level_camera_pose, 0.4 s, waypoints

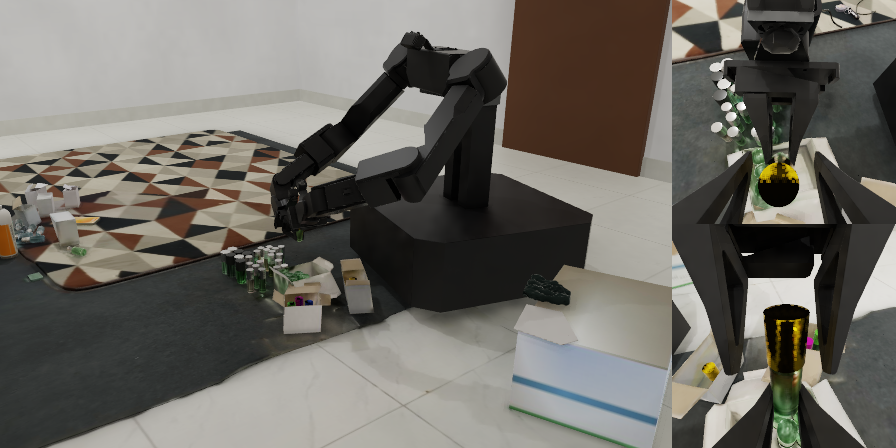R -110 680 1756, 32 38 -87, -94 0 -35, 17. L -103 639 1745, -28 59 76, 93 -1 36, 49. Camera 879, 0 34 94, 100 0 0
R472670689532538413406500465017 L474660686472559576593499536049

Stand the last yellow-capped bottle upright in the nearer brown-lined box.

R472669692530549418406500466011 L475656686477576561594500534050
